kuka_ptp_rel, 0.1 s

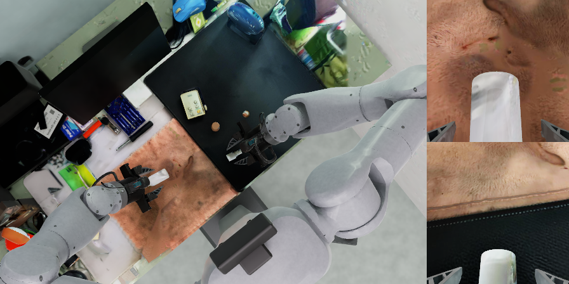R joints -63 -16 3 -110 26 -2 17, 198 -117 21, 12 70 -71, 99 -17 0, 42. L joints 177 54 -113 -96 -54 -17 -16, 281 105 21, -11 -60 -79, -99 16 1, 51. Camera 169 -20 1366, 7 -6 -100, -62 -79 0

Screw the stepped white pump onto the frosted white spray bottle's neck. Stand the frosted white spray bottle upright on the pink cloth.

R: PTP_REL {A1 -0.03, A2 -0.15, A3 -0.02, A4 0.12, A5 -0.05, A6 -0.01, A7 -0.06}
R: GRIP(42.6)
L: PTP_REL {A1 -0.40, A2 1.16, A3 1.22, A4 0.03, A5 -0.60, A6 -0.67, A7 0.58}
L: GRIP(49.9)
